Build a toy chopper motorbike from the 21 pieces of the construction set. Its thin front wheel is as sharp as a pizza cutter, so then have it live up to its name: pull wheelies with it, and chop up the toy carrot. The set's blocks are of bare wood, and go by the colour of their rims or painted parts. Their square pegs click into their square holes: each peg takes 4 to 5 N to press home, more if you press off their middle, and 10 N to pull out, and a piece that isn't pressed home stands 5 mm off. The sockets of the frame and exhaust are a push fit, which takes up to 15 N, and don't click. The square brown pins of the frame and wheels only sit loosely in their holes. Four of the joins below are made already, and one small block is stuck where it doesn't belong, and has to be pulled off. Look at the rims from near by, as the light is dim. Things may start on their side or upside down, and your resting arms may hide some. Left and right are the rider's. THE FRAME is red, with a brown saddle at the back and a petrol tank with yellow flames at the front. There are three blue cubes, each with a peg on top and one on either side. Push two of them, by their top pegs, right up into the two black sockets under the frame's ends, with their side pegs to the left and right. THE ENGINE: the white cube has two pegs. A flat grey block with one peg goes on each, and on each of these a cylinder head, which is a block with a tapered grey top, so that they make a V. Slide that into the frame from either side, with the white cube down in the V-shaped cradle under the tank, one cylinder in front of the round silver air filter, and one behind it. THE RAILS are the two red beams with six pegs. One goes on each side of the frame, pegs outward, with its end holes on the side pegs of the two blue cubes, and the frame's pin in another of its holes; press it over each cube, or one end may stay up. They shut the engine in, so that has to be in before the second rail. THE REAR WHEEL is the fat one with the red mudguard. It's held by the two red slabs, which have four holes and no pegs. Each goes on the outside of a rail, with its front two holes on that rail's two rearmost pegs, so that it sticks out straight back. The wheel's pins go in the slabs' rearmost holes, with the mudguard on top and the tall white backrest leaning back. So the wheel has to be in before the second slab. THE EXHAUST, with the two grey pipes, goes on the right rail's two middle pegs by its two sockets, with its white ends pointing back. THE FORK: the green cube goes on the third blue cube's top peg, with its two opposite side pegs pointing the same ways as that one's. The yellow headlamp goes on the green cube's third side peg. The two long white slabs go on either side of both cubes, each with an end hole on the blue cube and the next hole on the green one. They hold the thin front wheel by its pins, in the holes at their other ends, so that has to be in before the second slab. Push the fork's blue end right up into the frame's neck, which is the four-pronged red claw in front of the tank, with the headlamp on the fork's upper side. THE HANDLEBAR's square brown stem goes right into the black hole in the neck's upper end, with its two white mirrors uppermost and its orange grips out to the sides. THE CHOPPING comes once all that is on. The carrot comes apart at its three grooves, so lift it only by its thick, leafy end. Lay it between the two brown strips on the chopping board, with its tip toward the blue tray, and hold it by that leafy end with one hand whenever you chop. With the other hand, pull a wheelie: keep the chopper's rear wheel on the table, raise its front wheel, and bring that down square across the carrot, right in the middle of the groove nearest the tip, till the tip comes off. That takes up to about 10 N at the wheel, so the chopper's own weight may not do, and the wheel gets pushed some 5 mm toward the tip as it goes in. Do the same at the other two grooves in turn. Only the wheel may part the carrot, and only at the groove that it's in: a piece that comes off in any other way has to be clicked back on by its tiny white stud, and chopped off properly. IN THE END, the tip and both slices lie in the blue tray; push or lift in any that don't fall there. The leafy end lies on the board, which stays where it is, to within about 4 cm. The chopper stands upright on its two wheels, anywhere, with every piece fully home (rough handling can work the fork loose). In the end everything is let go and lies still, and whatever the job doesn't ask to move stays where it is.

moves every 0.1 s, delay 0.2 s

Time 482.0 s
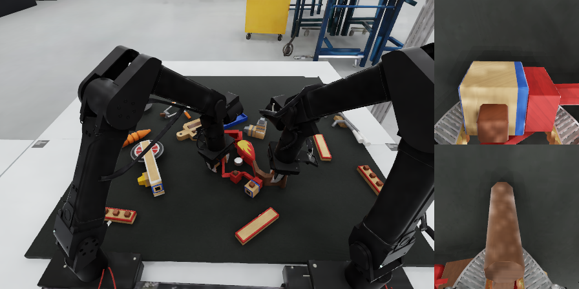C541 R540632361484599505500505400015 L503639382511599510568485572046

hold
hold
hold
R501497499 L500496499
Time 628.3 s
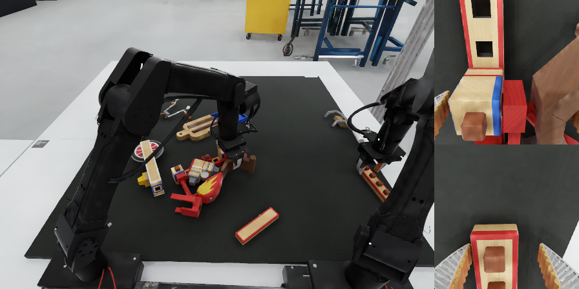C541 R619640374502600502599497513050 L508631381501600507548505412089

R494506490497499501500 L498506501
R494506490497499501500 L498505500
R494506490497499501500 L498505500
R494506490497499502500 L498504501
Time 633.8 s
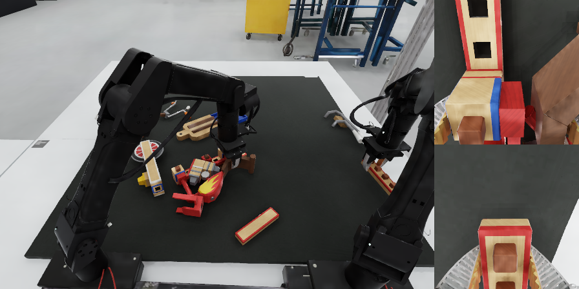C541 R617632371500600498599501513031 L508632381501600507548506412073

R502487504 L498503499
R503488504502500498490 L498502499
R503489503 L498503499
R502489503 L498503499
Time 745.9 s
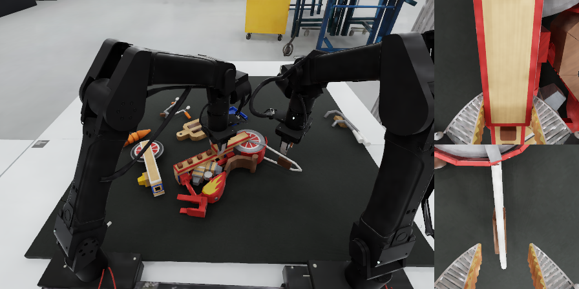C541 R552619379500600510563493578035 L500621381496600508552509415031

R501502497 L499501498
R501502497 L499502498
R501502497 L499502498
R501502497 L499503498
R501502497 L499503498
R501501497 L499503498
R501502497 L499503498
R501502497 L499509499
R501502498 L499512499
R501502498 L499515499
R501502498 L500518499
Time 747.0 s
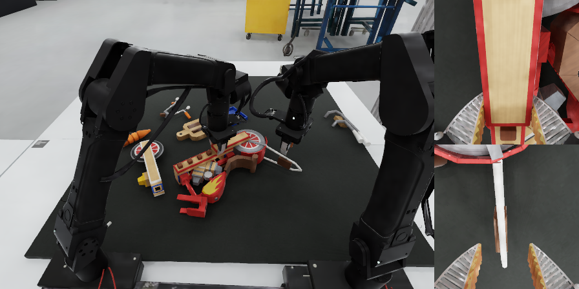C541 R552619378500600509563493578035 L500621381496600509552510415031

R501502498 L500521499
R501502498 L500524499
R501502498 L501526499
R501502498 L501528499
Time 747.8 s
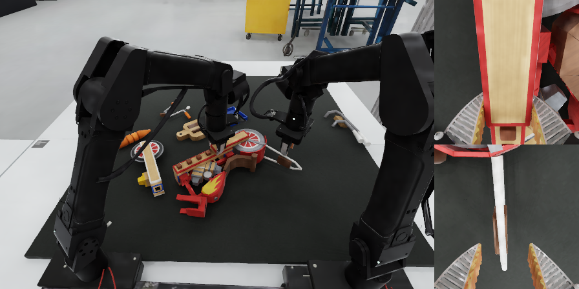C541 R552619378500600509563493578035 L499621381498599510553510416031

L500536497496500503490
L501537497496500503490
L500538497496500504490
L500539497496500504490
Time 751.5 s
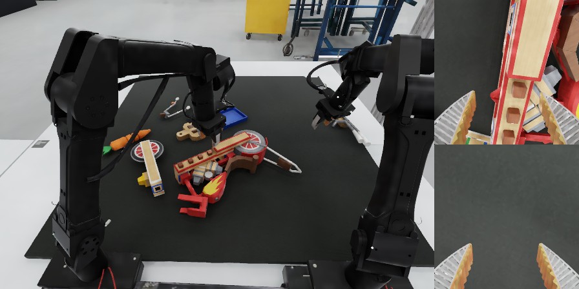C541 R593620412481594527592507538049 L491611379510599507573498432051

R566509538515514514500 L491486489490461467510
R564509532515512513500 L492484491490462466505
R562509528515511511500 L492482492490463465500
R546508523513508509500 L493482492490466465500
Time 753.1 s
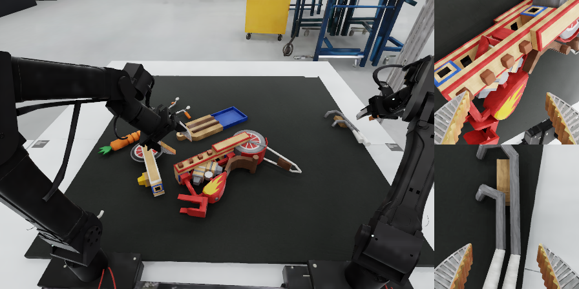C541 R631621421478583551597518513049 L476606370561578513577437512060

R498510514504498503500 L503493500501500496500
R498510513504498503500 L503494500502500496500
R498510513504498503500 L503494500501499496500
R498510513503499503500 L503494500501499496500
R498510513503499502500 L503494500501500496500
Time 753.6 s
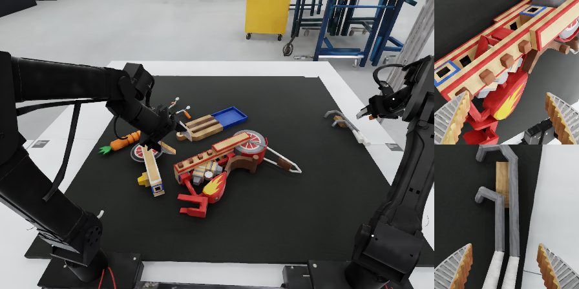C541 R631621421478583552597518514049 L476606370562578513577437512060

R498510513503499502500 L503494500502500496500
R498510513503499502500 L503494500502500496500
R498510513503499502500 L503494500502500496500
R498510513503499502500 L503494500502500496500
R498508512503499502500 L503494500502500496500
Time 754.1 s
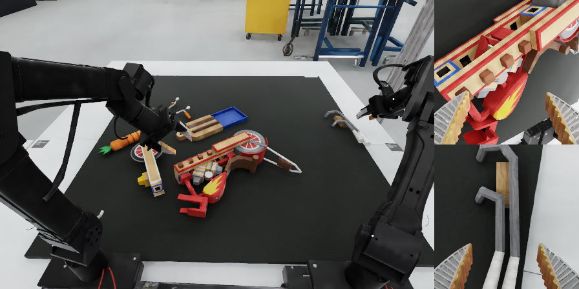C541 R631622421477583552597518513049 L476606370562578513577437512060

R499504510503499502500 L503494500502500496500
R500499507503499501500 L503494500502500496500
R499496506503499500500 L503494500501500496500
R499497504 L502495501501500497500
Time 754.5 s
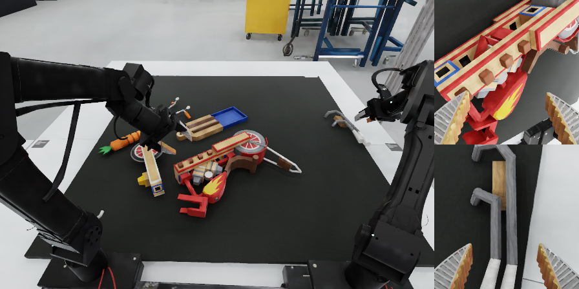C541 R632625423476582552597520513049 L477606370562577514576436511060

R499498503 L502498500
R499498503 L501499500
R498498503
R498498503
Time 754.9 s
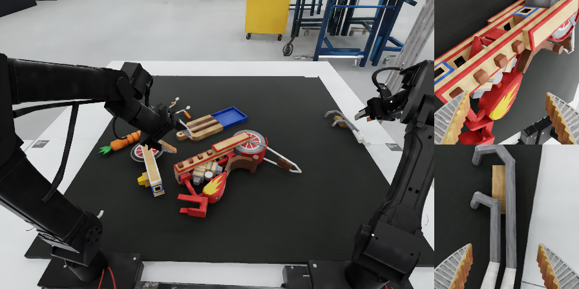C541 R632624424476581553597520514049 L477605370564575515575434511060

R499498502
R499498502
R497505506502499501500
R494511510502500502500
R493518514502500503500
R490522514502500503500
R489521514501499503500
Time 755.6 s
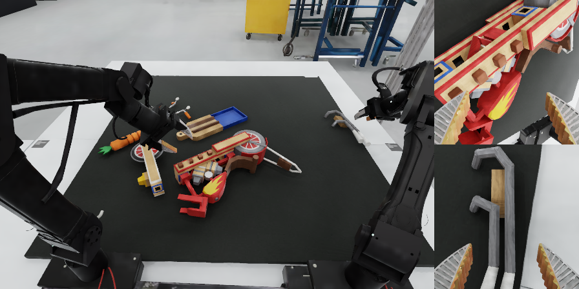C541 R632625425476580555597520514049 L477604370565575515574434511060

R491513511
R493511509
R495508509
R495506510
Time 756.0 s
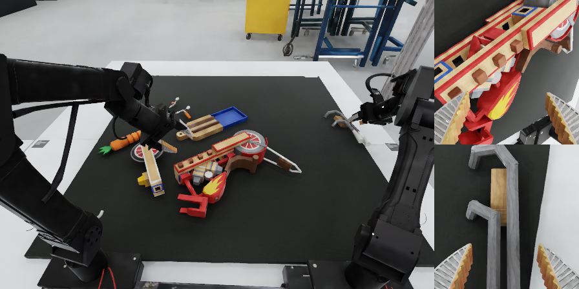C541 R629631428474580554596523514049 L477604370565575515574434511060

R495505509
R495506509
R495506509
R496506509
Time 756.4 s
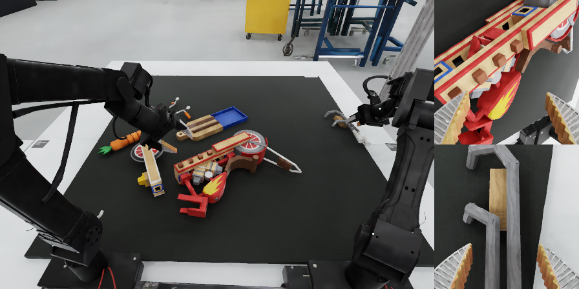C541 R629634429473579555596523514049 L477604370565575515574434511060

R496504507
R497502506
R497501505
R498500504
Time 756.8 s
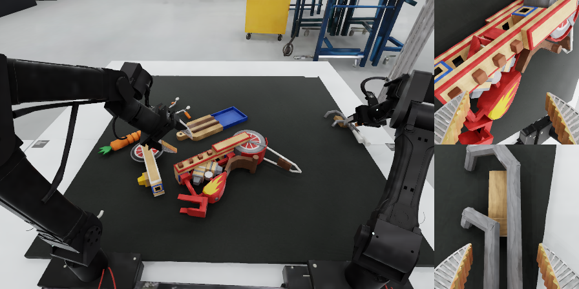C541 R628635431473579555596523514049 L477604370565575515574434511060

R498501504
R497501504
R498501504
R497501503
R497502503
R497501503
R497502503
R497502503
R497502503
R497502503
R497502503
R498501503
R498501502
R499501502
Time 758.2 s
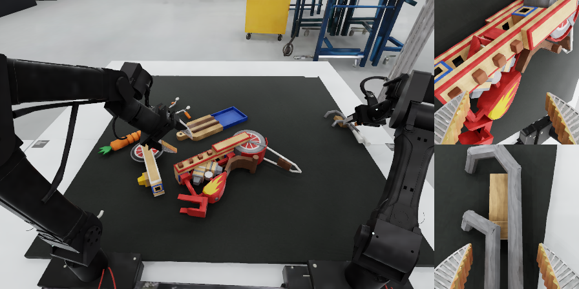C541 R628635431473579555596523514049 L477604370565575515574434511060

R498501502
R498501502
R498501502
R498501502
R499501502
R499501501
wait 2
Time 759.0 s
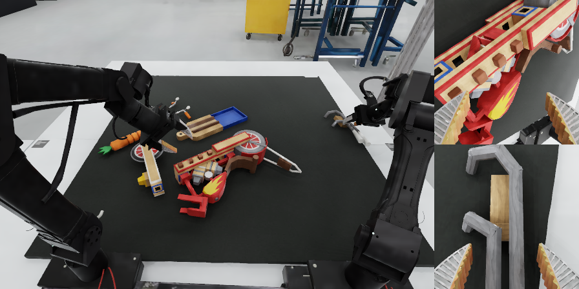C541 R628635432473579555596523514049 L477604370565575515574434511060

hold
R500501500
R499502500
R499503500
R499504500
R499505499
R498505498
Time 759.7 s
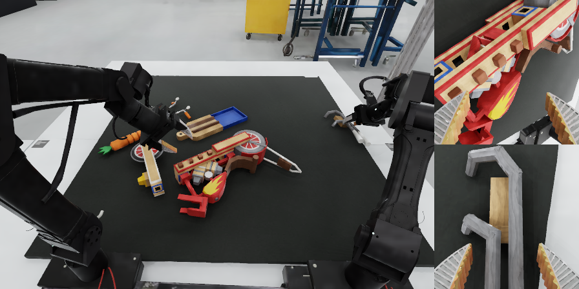C541 R628635432473579556596522515049 L477604370565575515574434511060

R498505498
R498505498
R498506497
R498506497
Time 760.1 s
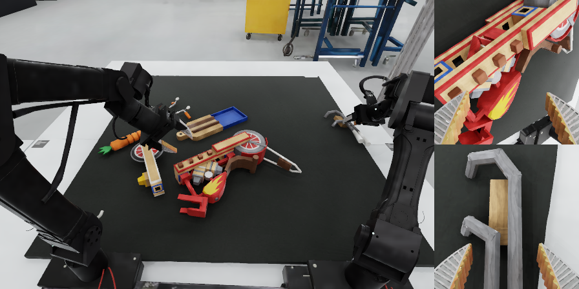C541 R628635433474578556596522515049 L477604370565575515574434511060

R498506497
R498506497
R498506497
R498506497
R498506497
R498506497
R498505497
R498505497
R498504497
R499503498
R499503498
R500502499
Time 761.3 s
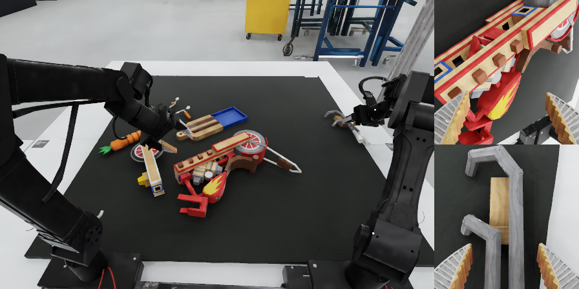C541 R627636432473579556596522515049 L477604370565575515574434511060

R500502499
R500501499
hold
hold
hold
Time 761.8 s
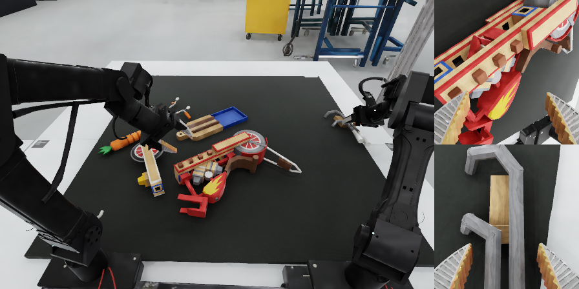C541 R627636432473579556596522515049 L477604370565575515574434511060

R500500499500501501460
R500500499500500501460
R500501499500500501470
R500500499500500500474
R500500499500500500474
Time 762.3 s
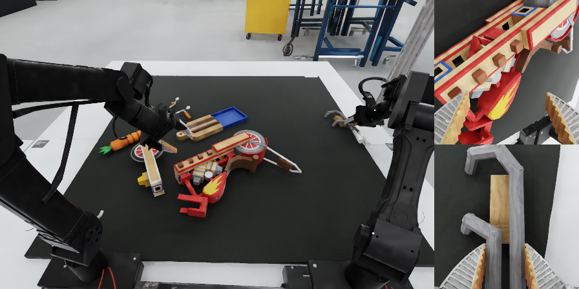C541 R627636432473579556596523515027 L477604370565575515574434511060

R500500499500500500474
R500498498
R499496497
R497487494
R495478489
R490464480
R486449473
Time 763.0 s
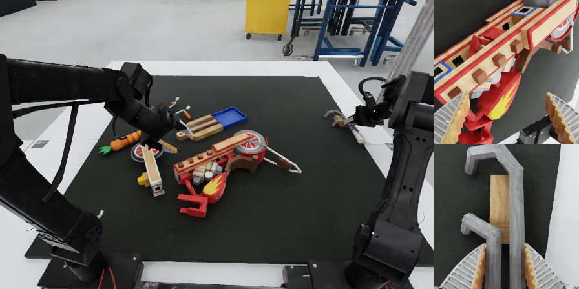C541 R627636432473578556596522515027 L477604370565575515574434511060

R481434467501497499490
R478422465503494498490
R469421461504490497490
R461427456504487498490
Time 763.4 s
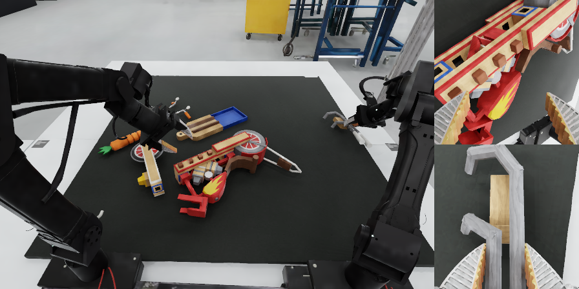C541 R621627423471580553596525515027 L477604370565575515574434511060

R450437452503482498490
R444442452502479498490
R440447453503472496490
R437449452504466494490
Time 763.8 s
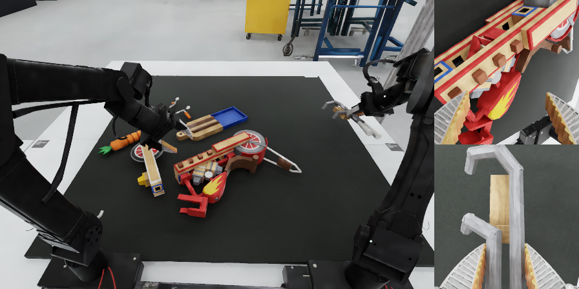C541 R610610411466580550594523527027 L477604370565575515574434511060

R435454451505461493490
R433458449505457493490
R431463450506455493490
R430466450506454494490
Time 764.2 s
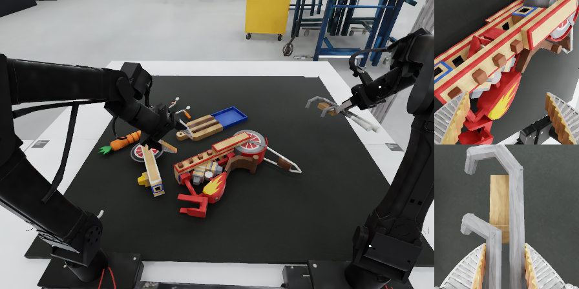C541 R591599401457581540580515558027 L477604370565575515574434511060

R429469453508454495490
R430472455508454496490
R431475458509454497490
R432479461509455498490
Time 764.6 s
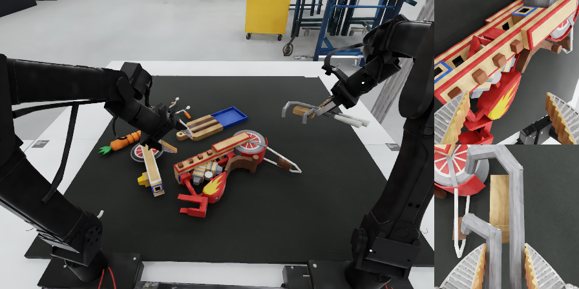C541 R569595392448583521546507588027 L477604370565575515574434511060

R433482466511456499490
R434483471511456500490
R434488476511458501490
R434495480509460502490
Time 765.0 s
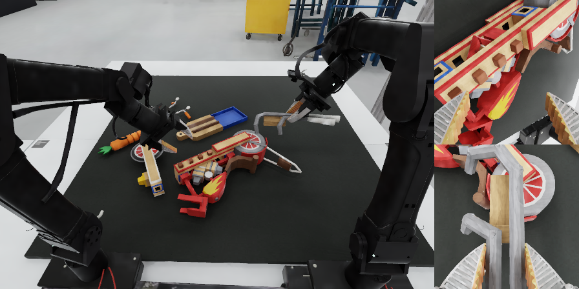C541 R545594383444583502501498600027 L477604370565575515574434511060

R435507484505467502490
R436512487502472501490
R437513493501479502490
R438513500502483502490
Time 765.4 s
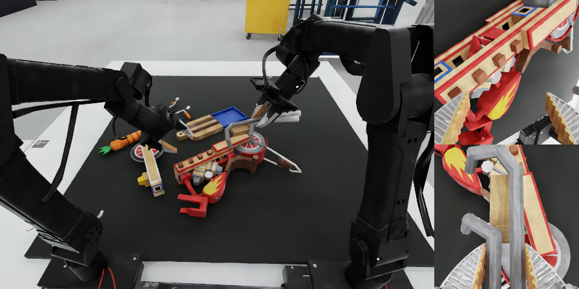C541 R524596380445583488467491594027 L477604370565575515574434511060

R449515504502488502490
R459517506502491502490
R477515505502496502490
R488511505502498502490
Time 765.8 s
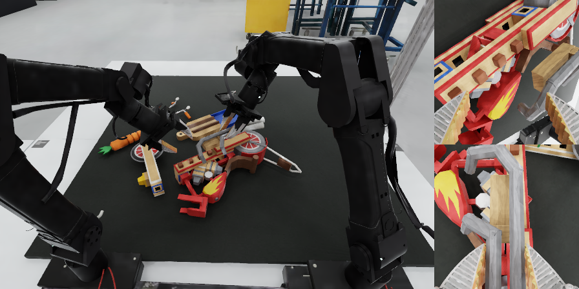C541 R502606379449583477447492585027 L477604370565575515574434511060

R496505504
R500505501
R502504497
R502502497
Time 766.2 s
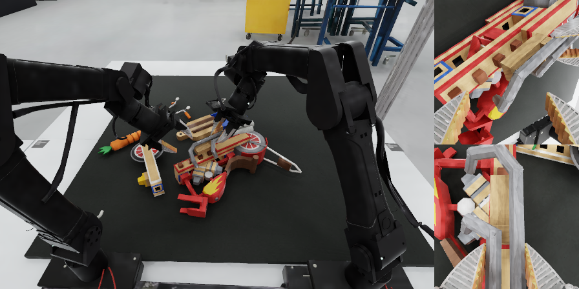C541 R499610381448583479446488583027 L477604370565575515574434511060

R502500496
R502499496
R503500495
R503499495497500500490
